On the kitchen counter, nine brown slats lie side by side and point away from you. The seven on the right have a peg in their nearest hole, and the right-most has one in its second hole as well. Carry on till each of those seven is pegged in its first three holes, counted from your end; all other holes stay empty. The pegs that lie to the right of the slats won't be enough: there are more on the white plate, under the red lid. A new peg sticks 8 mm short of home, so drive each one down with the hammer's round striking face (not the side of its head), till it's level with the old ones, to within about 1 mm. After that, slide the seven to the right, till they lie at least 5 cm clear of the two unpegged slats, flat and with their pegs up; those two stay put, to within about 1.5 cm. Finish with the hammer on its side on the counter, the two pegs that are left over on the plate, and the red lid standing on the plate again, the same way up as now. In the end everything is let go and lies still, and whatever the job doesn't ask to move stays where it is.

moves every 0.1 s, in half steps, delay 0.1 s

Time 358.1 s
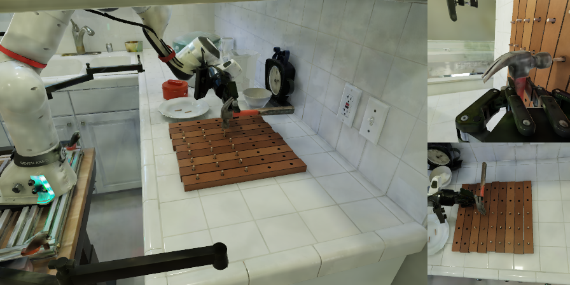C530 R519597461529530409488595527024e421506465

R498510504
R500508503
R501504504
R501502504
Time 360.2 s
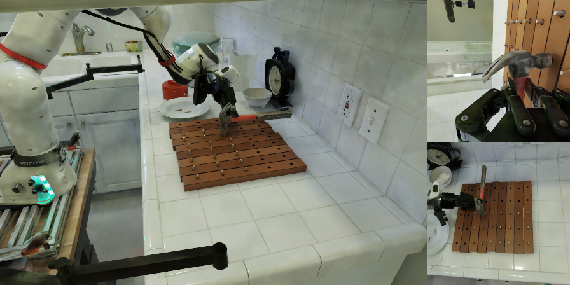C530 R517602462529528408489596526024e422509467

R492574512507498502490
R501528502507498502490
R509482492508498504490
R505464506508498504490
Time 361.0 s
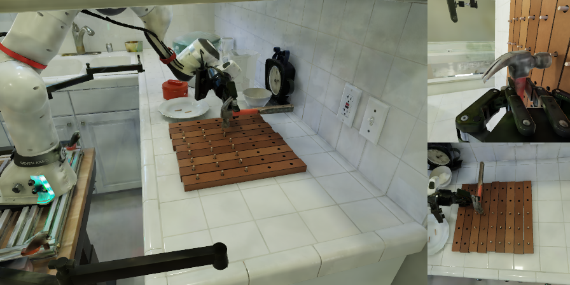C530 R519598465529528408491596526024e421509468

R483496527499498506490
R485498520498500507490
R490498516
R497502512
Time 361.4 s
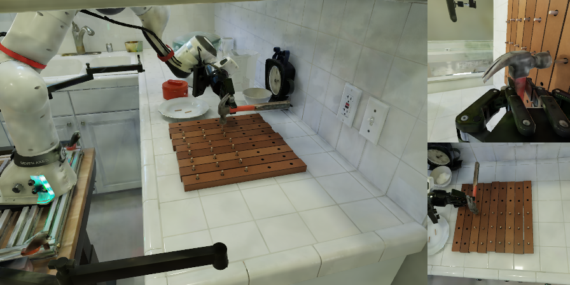C530 R516597470530529409491596528024e420508469

R503508510
R506510508
R504508505
R503504503
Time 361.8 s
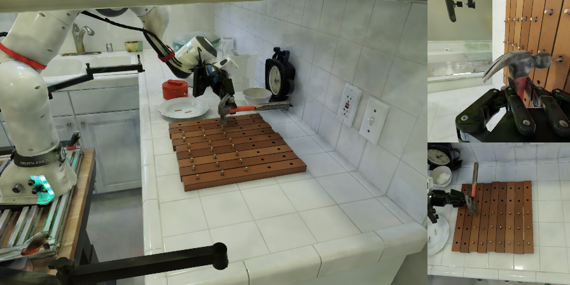C530 R517598472529529409491596528024e420510470

hold
R500496500
R497494500
R497496500
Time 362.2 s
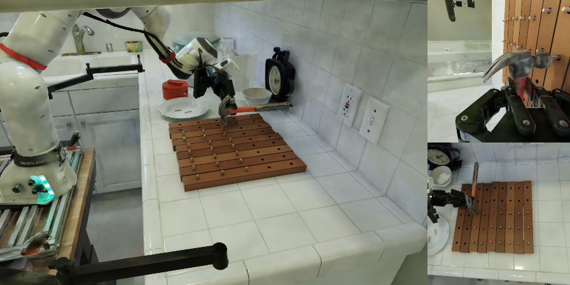C530 R517599472529529409491596528024e421511470

hold
hold
hold
hold
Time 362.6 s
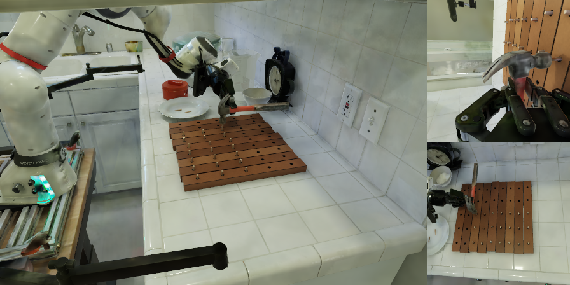C530 R517598472529529409489596527024e421511470

hold
hold
hold
hold
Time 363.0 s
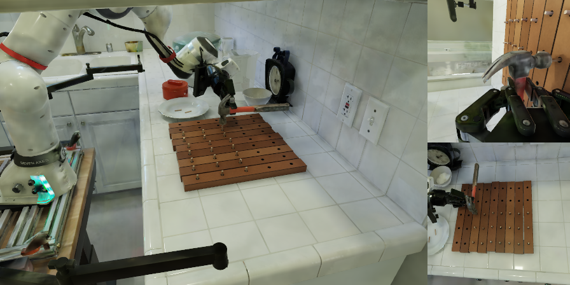C530 R517598472528529409488596527024e421511470

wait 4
R495528504
R492556509500498497490
R487584513
R490576513
R492570512502500493490
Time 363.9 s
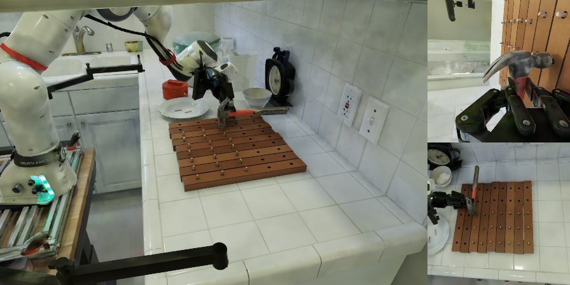C530 R516602472528529408487596526024e422513471

R489572512506500495490
R500526503506498495490
R508480494509498495490
R524454498509498495490
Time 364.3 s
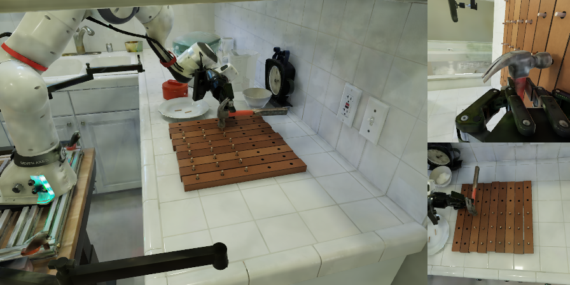C530 R516602473528526408488596524024e422514472

R539428504509498495490
R535436505507498497490
R524454501
R512476498
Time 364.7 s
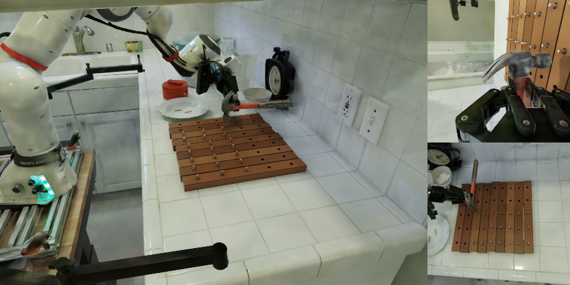C530 R520595474528529408490596527024e422513471

R502490496
R499494496
R499494496
R499494496
R499494496
R499494496
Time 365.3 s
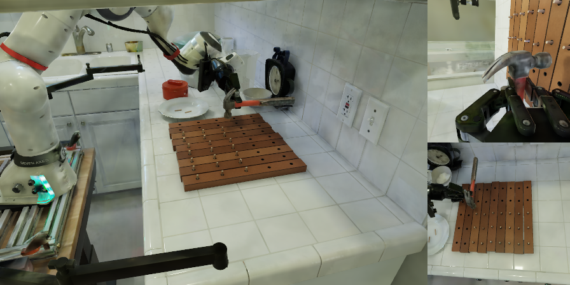C530 R521593474528529409490596528024e422512470

R499496498
R498496501
hold
hold
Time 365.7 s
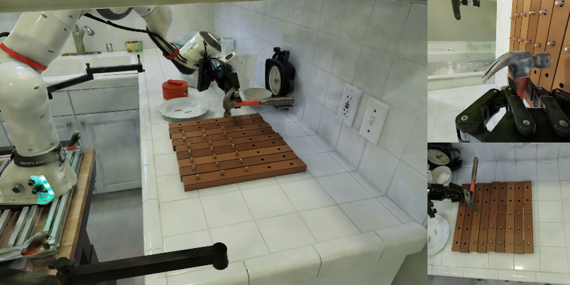C530 R521593473528529408490596527024e422511470

R503502500
R504502499
R504502499
R503502500
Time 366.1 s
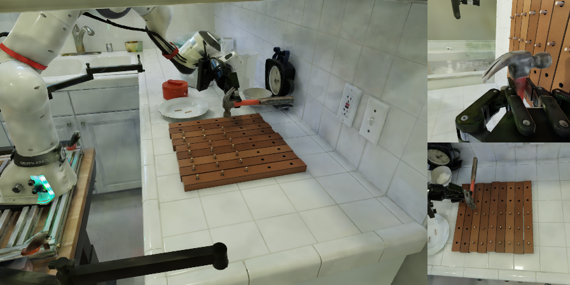C530 R520593473529529409489596527024e421511470

hold
hold
R503500500512512457490
R503500500526528415490
R501500502537538380490
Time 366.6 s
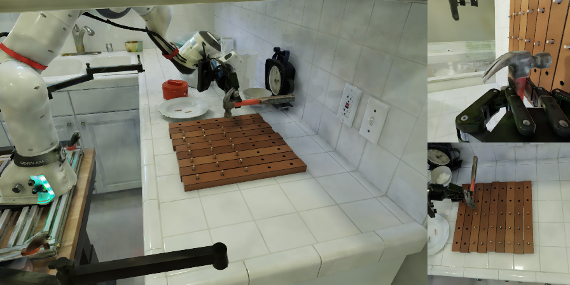C530 R521593473529529409493596529024e421511470

R498502501541544369490
R494504502532534400490
R491506502535536397490
R491510502539540386490
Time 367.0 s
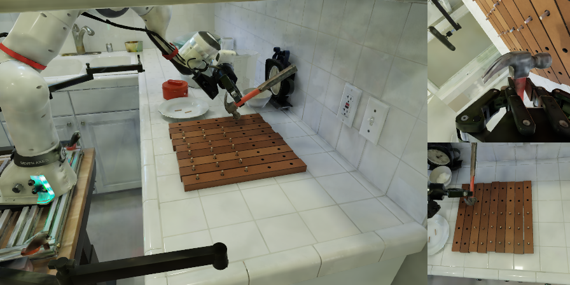C530 R522591473530528409555573541024e420511471

R492512486536540407490
R492514471530536438490
R493518444527536457490
R497520423531538465490
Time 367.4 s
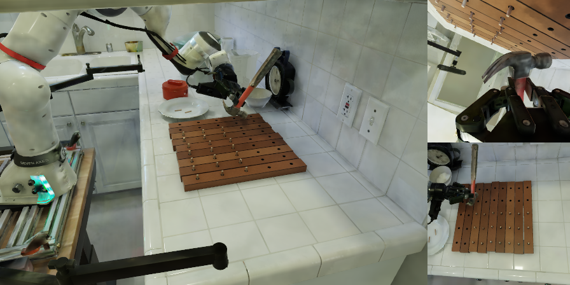C530 R522592471527529408586536537024e420510471

R497518438524530476490
R496518431527528479490
R494518428528530477490
R488518440523526481490
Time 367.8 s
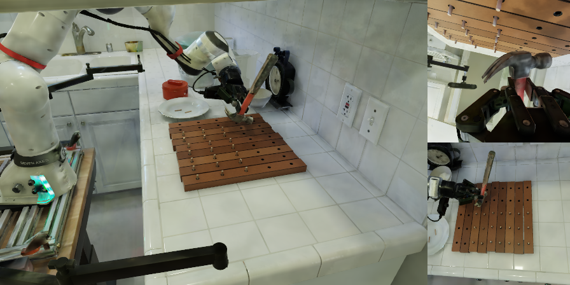C530 R524593461520535409593522529024e421509468

R489518432525528480490
R490520426527532476490
R488518440523528481490
R490518433525530480490
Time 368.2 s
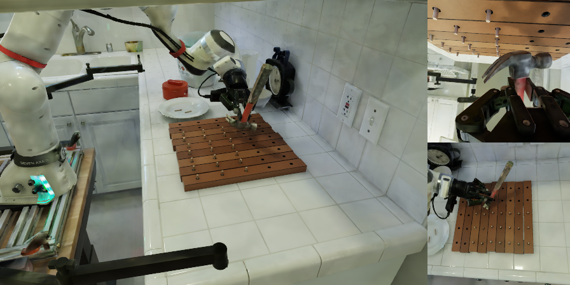C530 R524595449512544411598508517024e422505462

R491520428527532476490
R492518442524528478490
R491518435524530478490
R492518429527532476490
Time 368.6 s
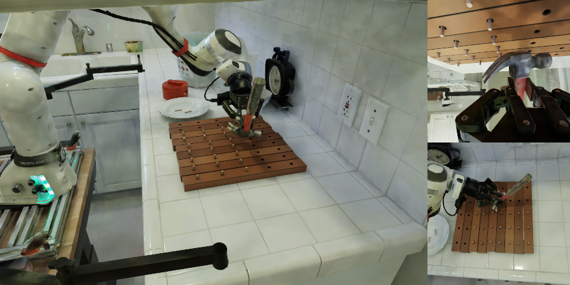C530 R525596437506552415600497505024e423502457

R491516443523528481490
R493516437525530480490
R493518434527532476490
R493516447524528478490
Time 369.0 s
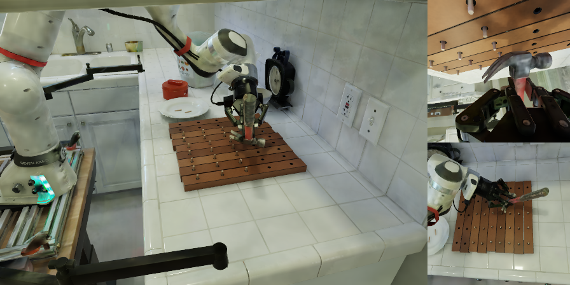C530 R526598426501560420599487492024e423500451

R492516439525530477490
R494516435527532476490
R494514448523528481490
R496514441524530478490
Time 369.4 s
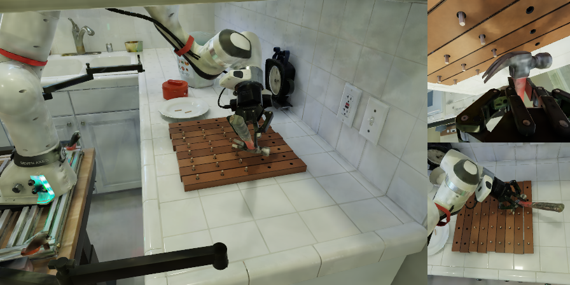C530 R526600415498568426595479478024e423497445

R499516434527532476490
R498514450524528478490
R499510442525530477490
R500506436527534476490
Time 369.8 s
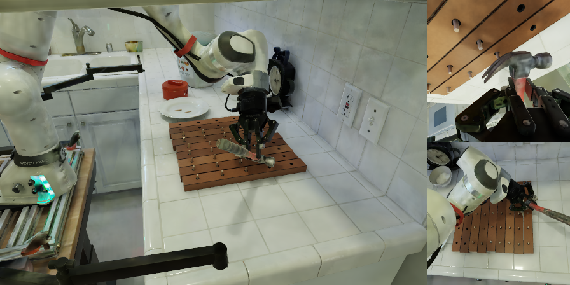C530 R527602404497575434590473465024e422495440

R500504452522530480490
R502504442524530478490
R504504438526532474490
R505506452524528478490
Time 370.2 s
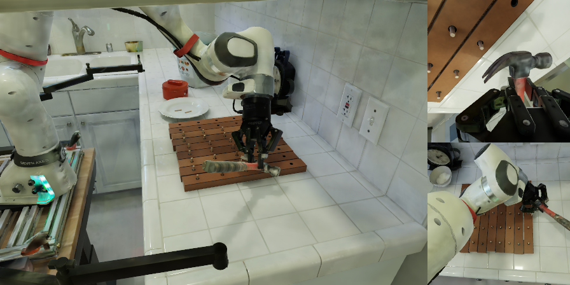C530 R527602393497582442581469451024e422494434

R505504442524532478490
R505502437527534476490
R507502451522530480490
R508502443522530477490e501500479
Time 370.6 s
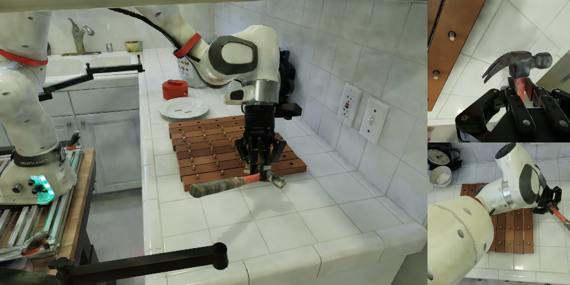C530 R527602382498587451571467438024e421493429

R510502438526532474490e502500478
R511502453522526480490
R512508452524528478490
R514514453527530476490
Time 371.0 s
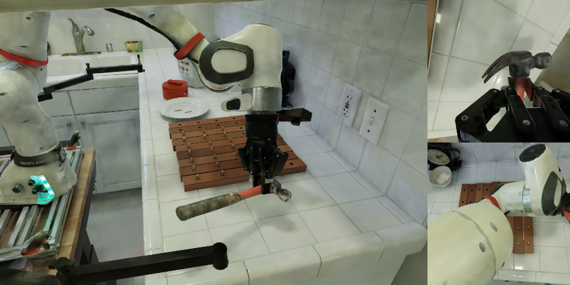C530 R528602372502592460557466425024e421492426

R514530460527528476490
R514544466524526478490
R515556483517516486490
R517562499511510491490
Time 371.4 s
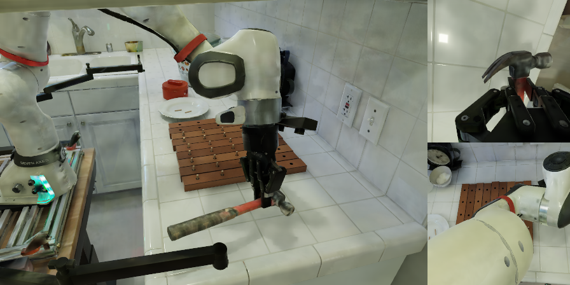C530 R527604365507595469545469416024e421493422

R520558509507506497490
R521552514506504498490
R522544511505504496490
R521538507505504496490
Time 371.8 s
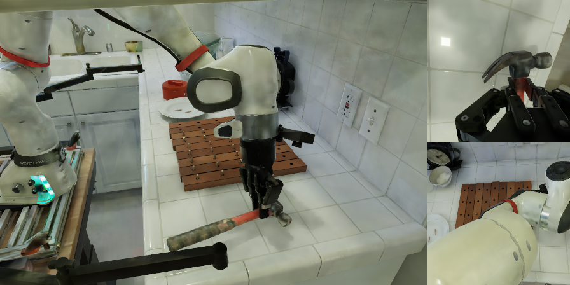C530 R527612364508595471542471414024e424495421

R520532502505506496490
R518530503505506496490
R518530503506506495490
R518528503506506495490
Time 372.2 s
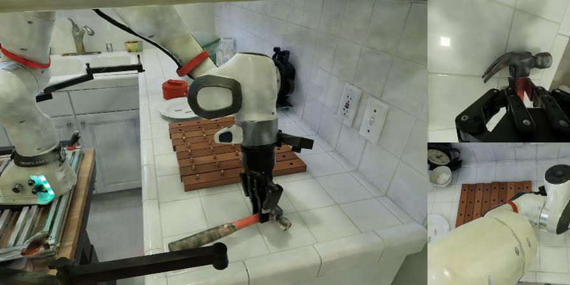C530 R527615364508595471543470415024e426496422

R518526503505506496490e522520505
R517524502505506496490e521520507
R517520502505504496490
R517516502
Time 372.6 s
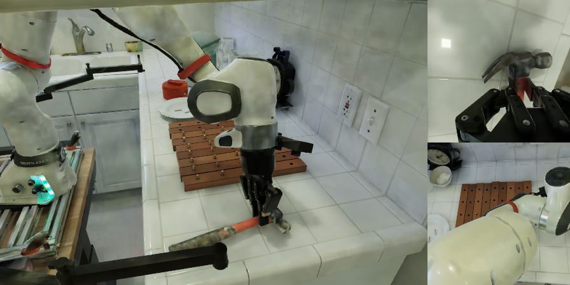C530 R527617365508596472541471414024e427497422

R517512502
R515510503
R515510503
R514508502
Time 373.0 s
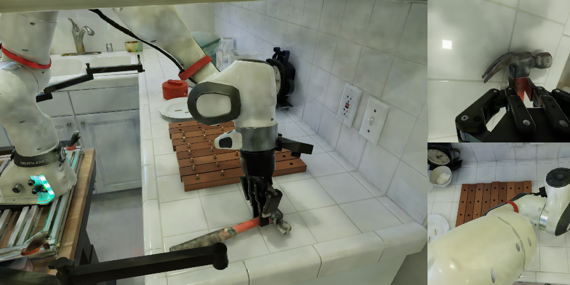C530 R528618365509596473541471413024e427498422

R512506498
R510502497
R509500495
R506498498
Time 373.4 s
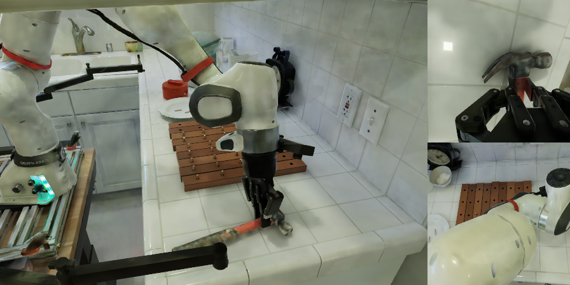C530 R529619365509596473540472413024e428499422

hold
hold
hold
R496500501
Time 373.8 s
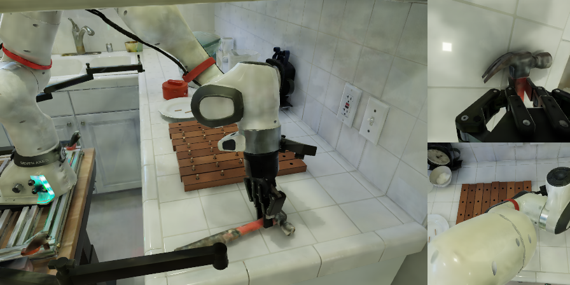C530 R530619365510596473540471413024e429499422

R496500501
R496500501
R496500501
R496500501
R496500501
R496500501501502502514
R496500501501502502514
R496500501501500502514
R496500501501500502505
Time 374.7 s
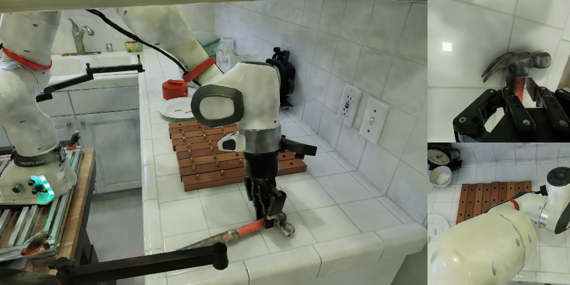C530 R530619365510596473540471413034e429499422

R493486508
R492472512
R489446519
R487424526
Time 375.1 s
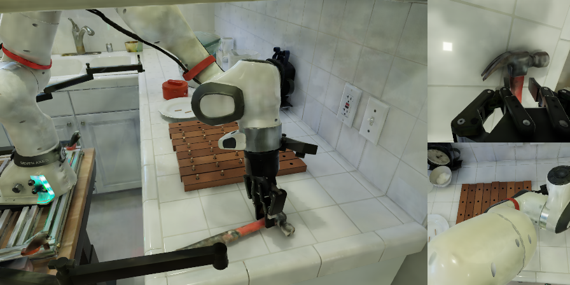C530 R530617365509596473540472413037e428498422

R488438523494454515500
R487458516488410527500
R487484506483376537500
R486500501484360541500
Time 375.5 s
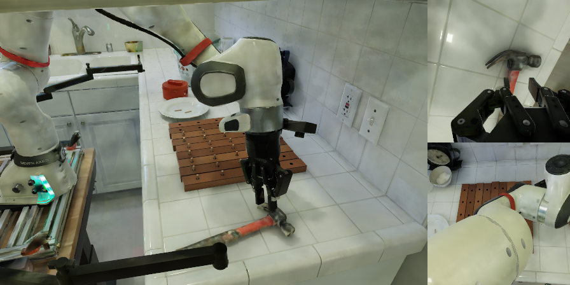C530 R530609368509596474556473421037e424495423

R484506500484354544500
R484504500484350544500
R487500500482348545500
R488498502482346545500
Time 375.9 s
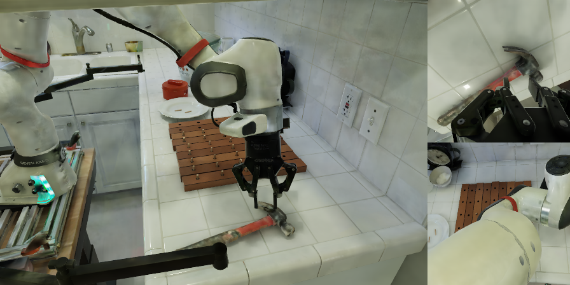C530 R530609368508596473597486481037e423494419

R486498524488382533500
R481500543493418521500
R474492570498442514500
R468484588499452511500
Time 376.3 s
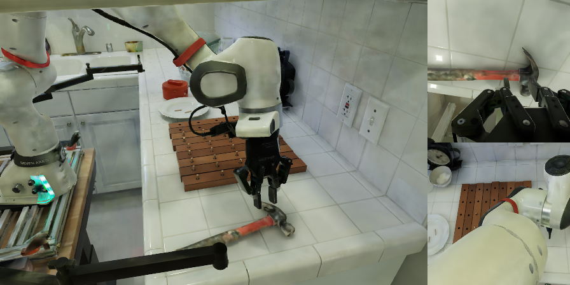C530 R530609371509596474589504546037e421493416

R466478592499458508500
R461480593501462507500
R459488592501462507500
R458494595499462508500
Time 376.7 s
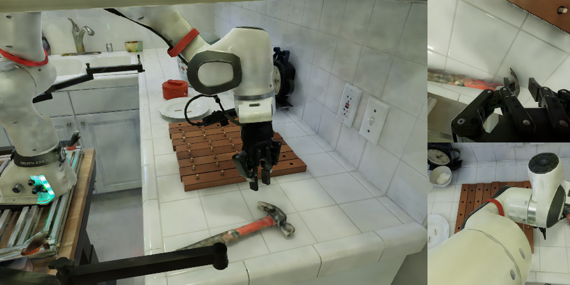C530 R528606384510597478577506563037e417490418

R463500568499474506500
R464502570499474506500
R465502574499472506500
R465502587501466507500
